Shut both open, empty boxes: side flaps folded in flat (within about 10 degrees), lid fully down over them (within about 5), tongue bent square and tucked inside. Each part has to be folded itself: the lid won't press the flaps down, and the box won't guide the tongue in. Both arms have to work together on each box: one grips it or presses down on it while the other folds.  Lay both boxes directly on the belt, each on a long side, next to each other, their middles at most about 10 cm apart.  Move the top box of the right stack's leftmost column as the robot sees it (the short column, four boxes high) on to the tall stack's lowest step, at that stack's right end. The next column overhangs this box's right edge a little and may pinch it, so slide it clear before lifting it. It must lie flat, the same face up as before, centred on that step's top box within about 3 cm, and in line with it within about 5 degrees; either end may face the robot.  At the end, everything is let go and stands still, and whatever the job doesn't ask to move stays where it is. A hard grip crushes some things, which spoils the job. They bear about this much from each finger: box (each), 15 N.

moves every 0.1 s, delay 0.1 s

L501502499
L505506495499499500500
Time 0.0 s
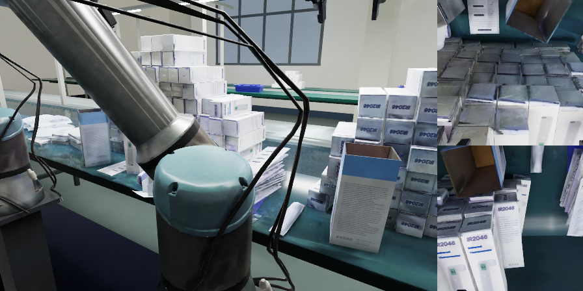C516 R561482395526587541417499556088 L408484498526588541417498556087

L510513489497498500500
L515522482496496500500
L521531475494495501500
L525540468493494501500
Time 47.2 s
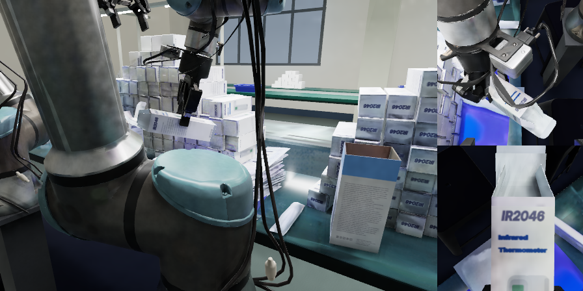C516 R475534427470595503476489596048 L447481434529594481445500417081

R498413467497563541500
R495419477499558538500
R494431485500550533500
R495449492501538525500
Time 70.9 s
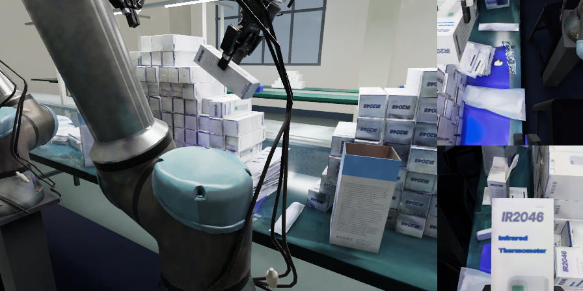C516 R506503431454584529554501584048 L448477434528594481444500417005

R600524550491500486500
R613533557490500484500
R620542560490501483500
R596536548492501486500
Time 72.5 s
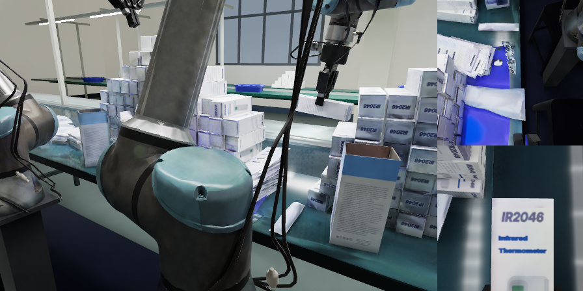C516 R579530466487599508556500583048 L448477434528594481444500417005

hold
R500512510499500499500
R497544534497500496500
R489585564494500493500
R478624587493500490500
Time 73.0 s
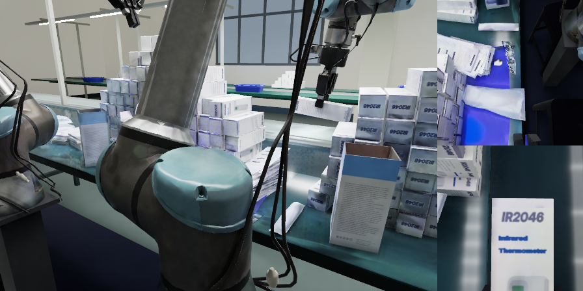C516 R579534469488599508555500583048 L448477434528594481444500417005

R479608575494500491500
R470615574494501490500
R476583551496501493500
R476571542497501494500
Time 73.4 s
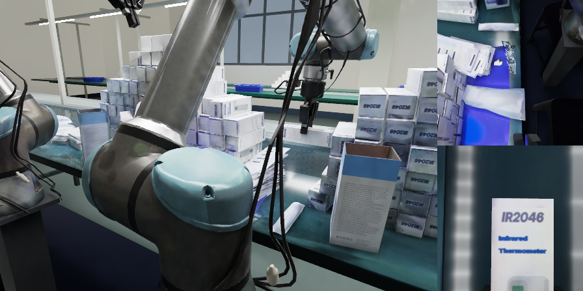C516 R574561488496600502555501583048 L448477434528594481444500417005

R483547527498500496500
R489530517
R493516509
R496508504
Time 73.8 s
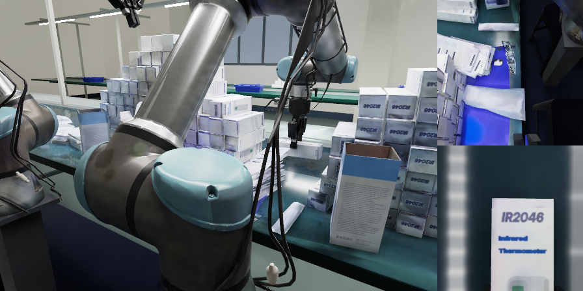C516 R570574496500600500556500583048 L448477434528594481444500417005

R498504502
R499502500
hold
hold
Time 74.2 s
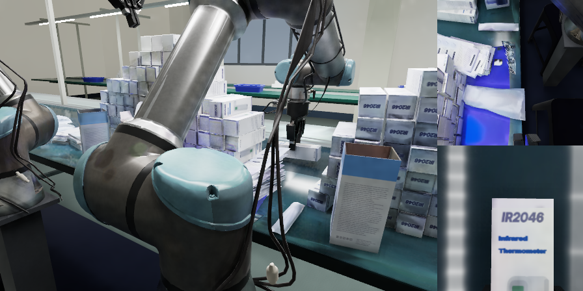C516 R570575497501600500555500583048 L448477434528594481444500417005

R500501499
R500502499
R500504499
R500505500
R500505500
R500505500
R500505500
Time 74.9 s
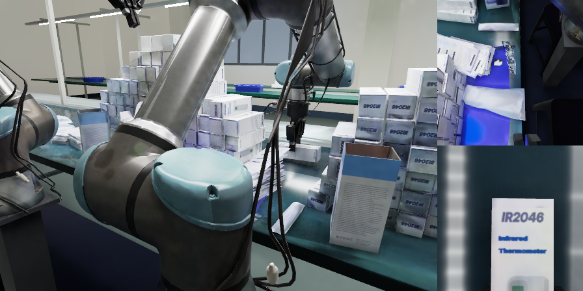C516 R570576497501600500556500583048 L448477434528594481444500417005

R500505500
R500504500
R500504500
R500504500
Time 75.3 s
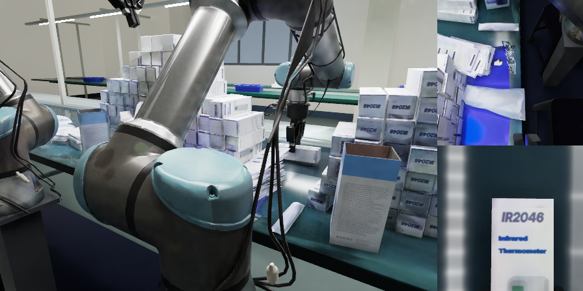C516 R570578497501600500556500583048 L448477434528594481444500417005

R500504499
R500505499
R500505499
R500504500
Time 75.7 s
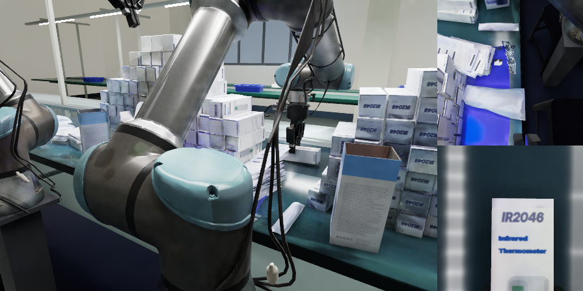C516 R570578497501600500556500583048 L448477434528594481444500417005

R500503500
R500502500
hold
hold
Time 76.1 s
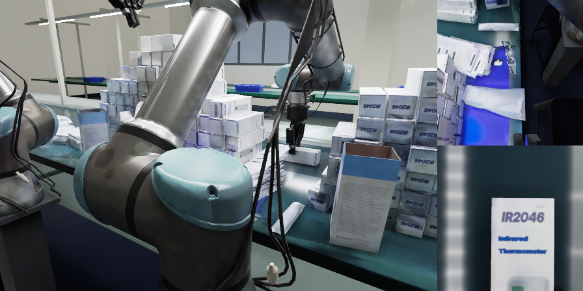C516 R570579497501600500556500583048 L448477434528594481444500417005

R500501500500500500515
R500501500500500500515
R500500500500500500515
R500500500500500500515
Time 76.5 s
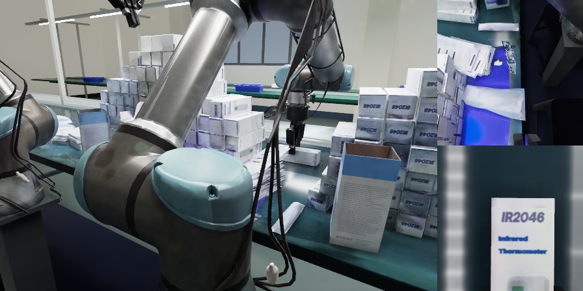C516 R570579497501600500556500583051 L448477434528594481444500417005

R500500500500500500508
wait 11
R500483500
R500466500501500501500
R500450500503501504500
